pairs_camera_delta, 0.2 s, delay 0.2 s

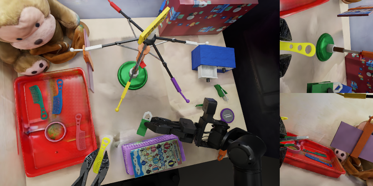R 28 108 565, -98 -18 5, 10 -26 96, 19. L -130 203 526, 24 -72 65, 95 30 -1, 21. Camera 731, 17 -18 -97

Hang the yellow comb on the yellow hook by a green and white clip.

R: position x=-25 y=+9 z=-26 rotation rx=-9.9 ry=-8.7 rz=+4.8 grip=-19 | L: position x=+32 y=+5 z=+12 rotation rx=-4.9 ry=-7.7 rz=+5.5 grip=-21
